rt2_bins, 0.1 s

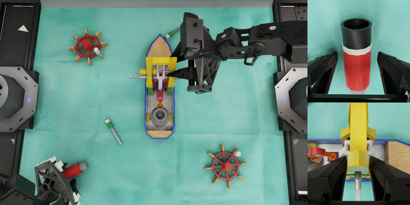R 54 -40 171, 0 71 -70, 100 0 0, 24. L -225 263 23, 26 12 -96, 86 42 28, 50. Camera -133 2 687, 19 1 -98, 1 -100 -1

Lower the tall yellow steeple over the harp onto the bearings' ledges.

0 128 128 128 128 128 128 215 128 128 128 128 128 128 57
